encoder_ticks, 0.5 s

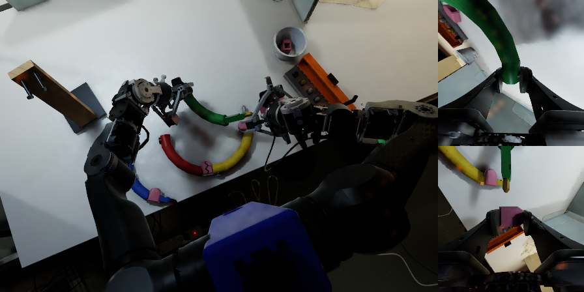R joints 22 56 -56 121 14 26 -66, 247 -190 162, 42 3 -91, 91 -2 42, 41. L joints -55 -5 81 30 81 7 -47, 397 -16 85, 8 -59 -80, 26 79 -56, 30. Camera 93 12 919, 14 -6 -99, -41 -91 0
2297,2689,1413,3428,2211,2341,1302,41,1419,1994,2965,2394,2965,2131,1518,30

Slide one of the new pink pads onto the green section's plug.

2304,2642,1399,3408,2197,2342,1287,0,1419,1994,2965,2394,2965,2131,1518,0
